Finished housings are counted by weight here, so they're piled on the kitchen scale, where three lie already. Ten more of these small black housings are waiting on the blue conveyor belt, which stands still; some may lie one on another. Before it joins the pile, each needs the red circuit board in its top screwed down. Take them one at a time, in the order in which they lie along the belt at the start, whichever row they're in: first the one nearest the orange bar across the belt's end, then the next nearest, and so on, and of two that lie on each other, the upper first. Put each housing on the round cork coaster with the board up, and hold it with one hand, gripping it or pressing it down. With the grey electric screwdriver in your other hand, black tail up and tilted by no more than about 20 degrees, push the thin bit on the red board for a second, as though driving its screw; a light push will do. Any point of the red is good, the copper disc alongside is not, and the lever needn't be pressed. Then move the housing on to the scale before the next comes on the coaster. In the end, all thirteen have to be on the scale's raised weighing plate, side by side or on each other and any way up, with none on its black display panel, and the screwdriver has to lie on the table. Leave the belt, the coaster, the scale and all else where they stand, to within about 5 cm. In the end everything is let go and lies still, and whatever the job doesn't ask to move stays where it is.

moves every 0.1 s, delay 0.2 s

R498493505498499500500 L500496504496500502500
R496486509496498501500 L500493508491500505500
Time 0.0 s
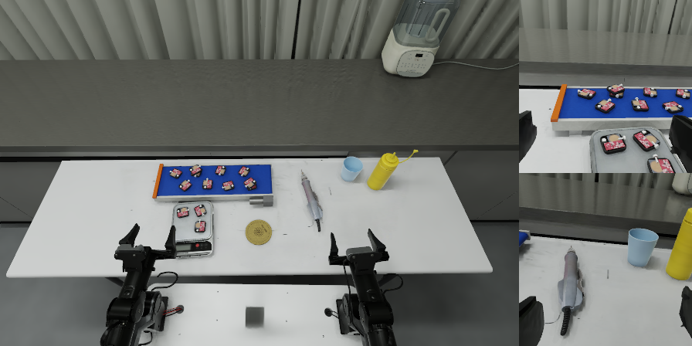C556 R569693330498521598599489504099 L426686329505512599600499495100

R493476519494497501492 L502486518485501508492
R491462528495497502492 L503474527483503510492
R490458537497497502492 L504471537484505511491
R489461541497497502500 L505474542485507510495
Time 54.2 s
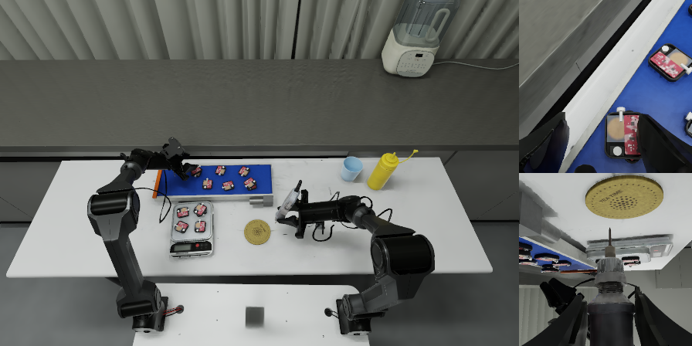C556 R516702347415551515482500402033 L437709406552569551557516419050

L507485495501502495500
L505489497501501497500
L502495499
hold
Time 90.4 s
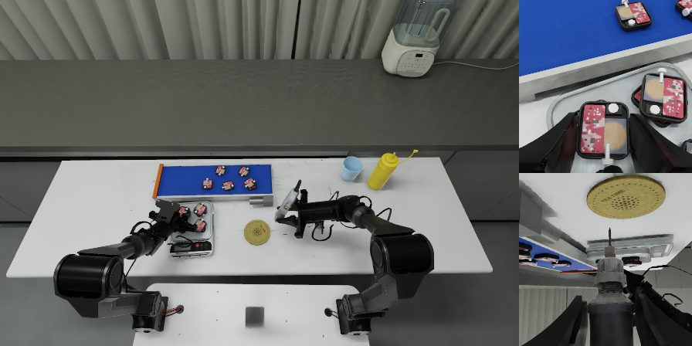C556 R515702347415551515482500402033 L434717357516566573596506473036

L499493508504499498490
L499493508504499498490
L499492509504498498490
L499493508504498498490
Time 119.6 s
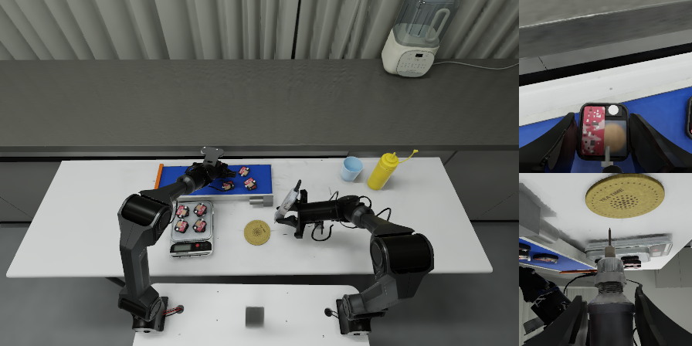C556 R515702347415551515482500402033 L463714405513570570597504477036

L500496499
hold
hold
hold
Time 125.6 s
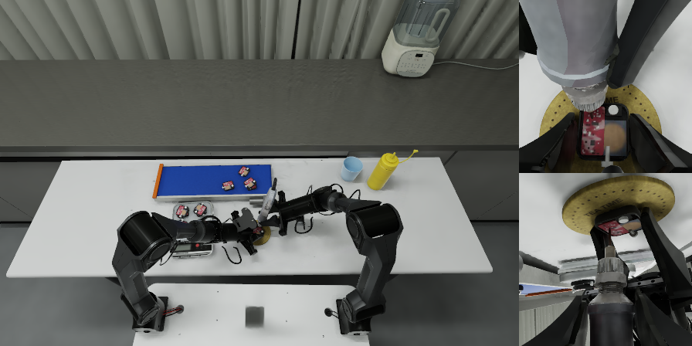C556 R501713348415552494500489401033 L500728344559573533545504411036

R502506501 L499502501
R502506500 L499502501
R502506500 L499502501
R501506500
R501506500
R502505500
R502505501
R502505501
R501505500
R501505500
R501505500
R501505500
R501505501
R502505501
R502504501
R501504501
R501505500
R501505500
R502504501
R502504501
R502490498504500500490
R503475496509500501490
R510465496509503501490 L500495500501500500490
R515455496507504502490 L499488500502499499490
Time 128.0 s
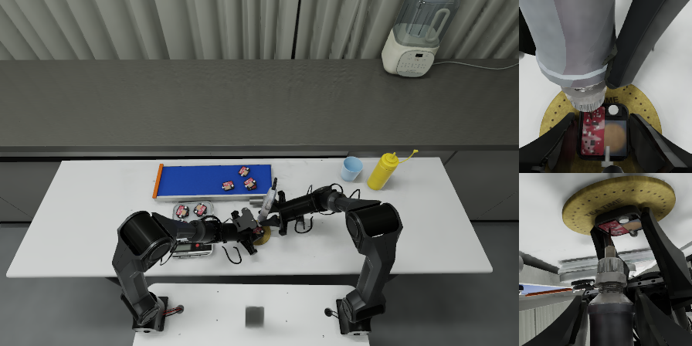C556 R502713348415553496499491400033 L501728345560573533545504411036

R522458496504507504490 L493477500504498497490
R528465497503510504490 L488465500506497495490
R526478495502510504490 L478464500505494496490
R523486496502508504490 L469469501503491497490
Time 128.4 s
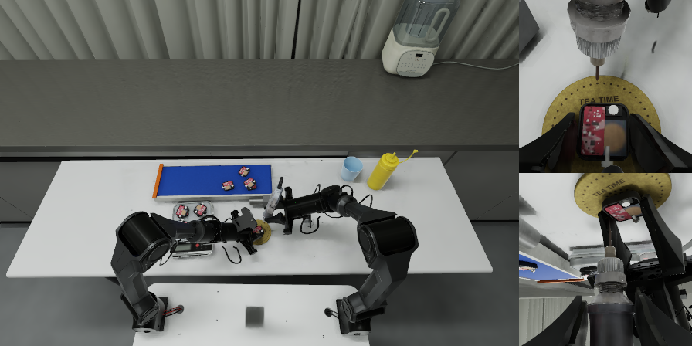C556 R508705348416554506492498400033 L499725344560572535545505411036

R516491497502506504490 L462476501501488498490
R511492499502505504490 L459479501500487499490
R504489500502503504490 L459480500501487499490
R501488500502502504490 L459481500501487499490
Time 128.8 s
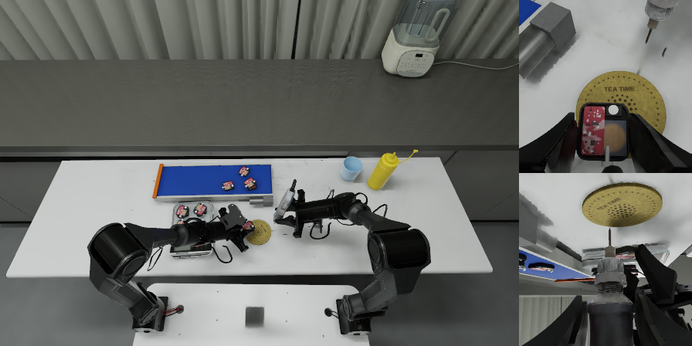C556 R515705347417554512485499401033 L489717345557570543555506417036

R500487501502501504490 L459483500502486499490
R499487501502501504490 L459484500502486499490
R499487501501501504490 L458485500503485499490
R499487500501501504490 L457486500502485498490
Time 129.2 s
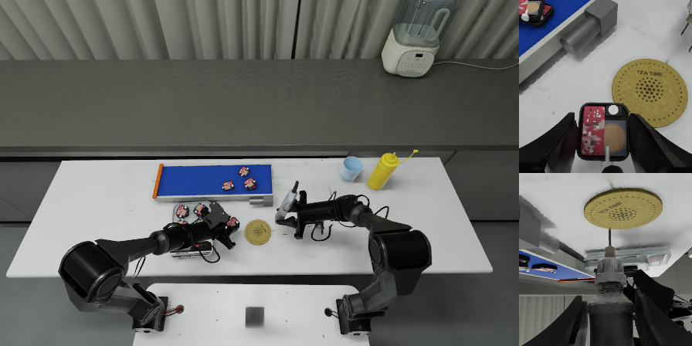C556 R516705347417554513484500401033 L476712345551568552567506426036

R499489499501501503490 L457490500502485499490
R498491498 L458494500501485499490
R498495498 L470498499501489501490
R499498499 L474506499498491501490
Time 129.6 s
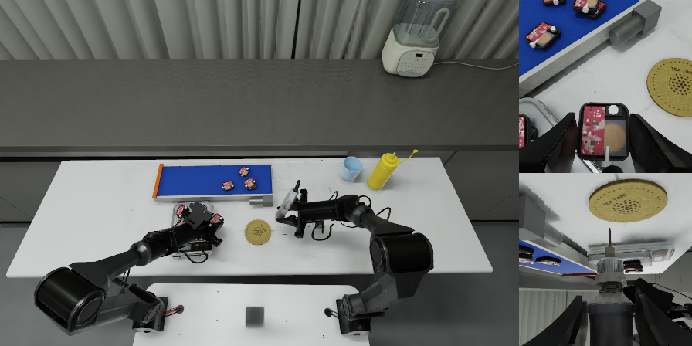C556 R516703347416552516483501402033 L463708346544565562578506438036

L477511499496492502490
L477513499496491502490
L482512498496493502490
L484511499496494502490
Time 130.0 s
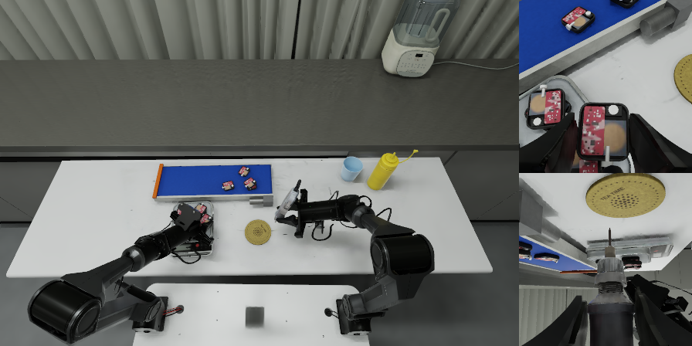C556 R515702347416551515483501402033 L456710346537567564584506446036

L486511499496495502490
L487511498496495502490
L491510497496497502490
L493508498497498502490
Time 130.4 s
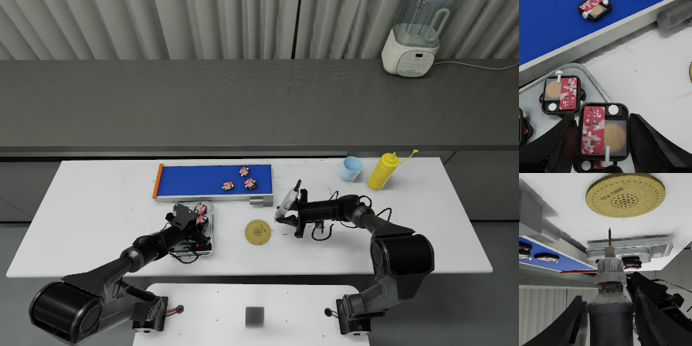C556 R515702347416551515483501402033 L453711346534568565586505450036

L495507498497498502490
L495507498498499502490
L495506498498499502490
L496506498498499502490
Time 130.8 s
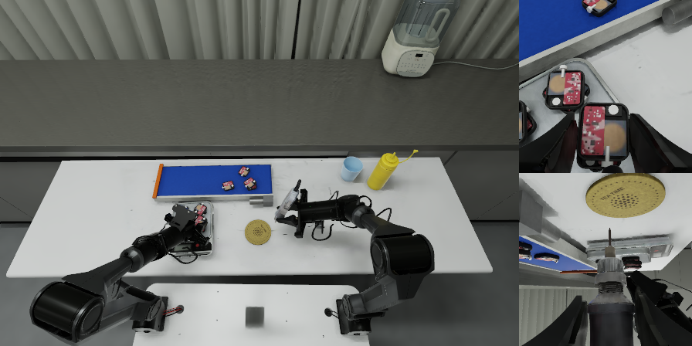C556 R515702347416551515483501402033 L452712346533569564587505450036

L497505498
L497504499
L498506499498499501490
L499507500497499501490
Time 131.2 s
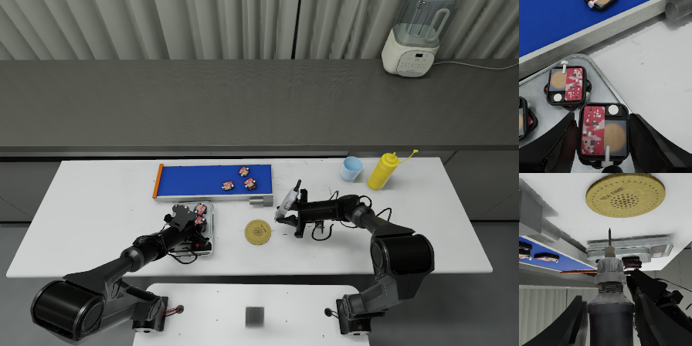C556 R515702347416551515483501402033 L451713346532570564587505451036

L499506500
L500505500498500501490
L501503501
L501502501499500500514
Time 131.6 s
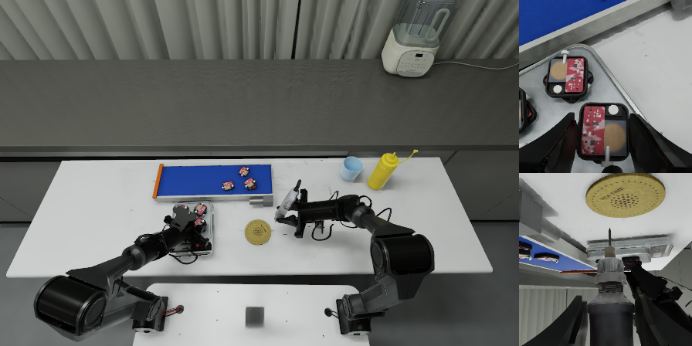C556 R515702347416551515483501402033 L451715346530573562587505452036

L501500501500500500508
hold
L501498501
L501498501
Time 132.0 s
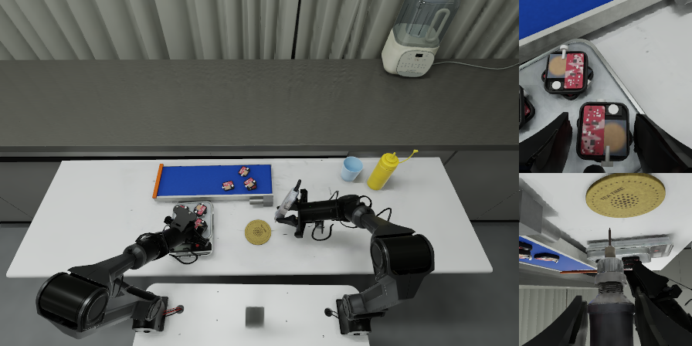C556 R515702347416551515483501402033 L450716345530573561588504452044

L501498501
L501498501
L501498501
L501498501
L501498501
L501498501
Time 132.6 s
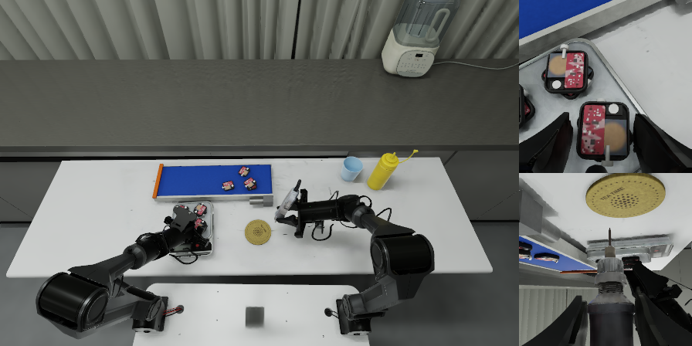C556 R515702347416551515483501402033 L450716345530574561587505452044

hold
hold
hold
L500491501504500499500
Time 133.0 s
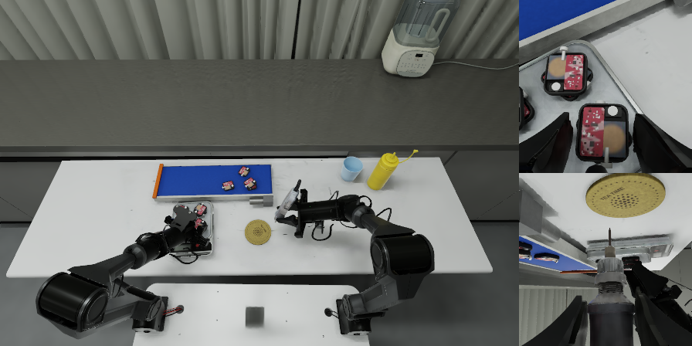C556 R515702347416551515483501402033 L451716346530573561588504452044

L500481501507501498500
L504478509508502500507
L508481516507502503507
L510486524503502512500
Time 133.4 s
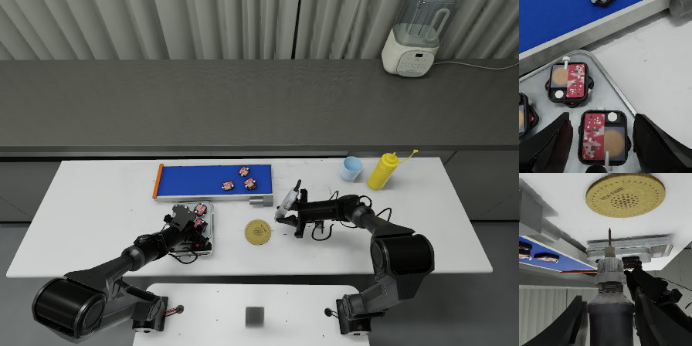C556 R515702347416551515483501402033 L451712346532570565587506451046

L511491528499502519500
L510497529497503518500
L510499528496505515500
L511500527496508510500
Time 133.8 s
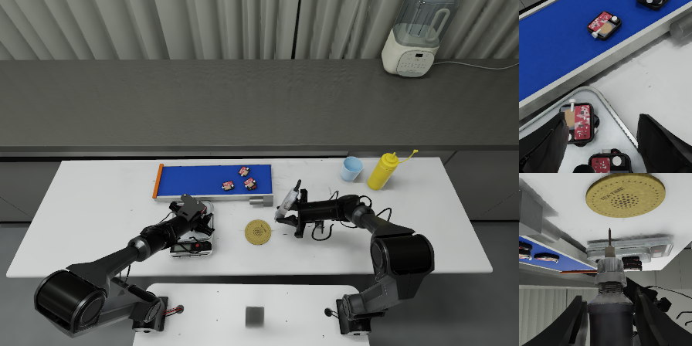C556 R515702347416551515483501402033 L456707356523572566583521448050

L513499527496509508500
L514498528495512505500
L514496529494514504500
L515494530494519501500
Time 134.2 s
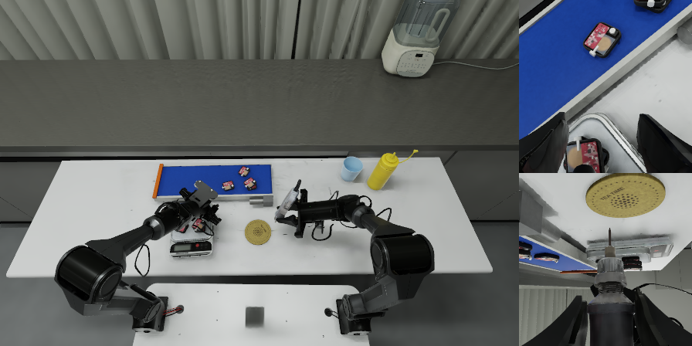C556 R515702347416551515483501402033 L460707364521578559575526439050

L516493530494522498500
L516492530497524494500
L515491528498523491500
L511491519500516491500
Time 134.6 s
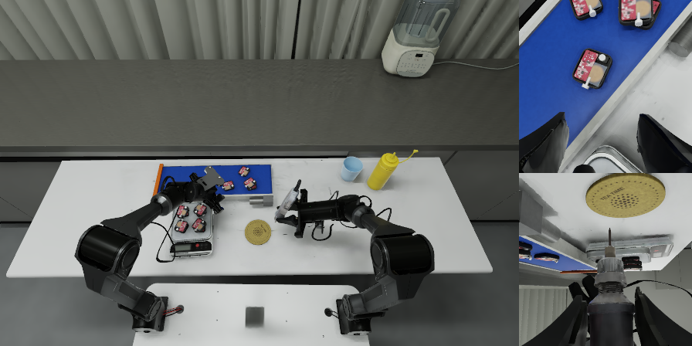C556 R515702347416551515483501402033 L465707374533583545559519422050

L510491516502513490500
L510490514502511490500
L510489513503511490500
L510488510502509490500
